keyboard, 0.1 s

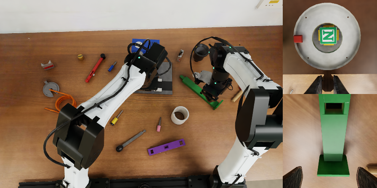R 314 719 283, 17 97 -18, 72 0 70, 60. L 14 672 310, 2 97 24, 100 0 -5, 16. Camera 787, 1 93 37, 100 -1 0

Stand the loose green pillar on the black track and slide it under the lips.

R> f1 s1 L> x16
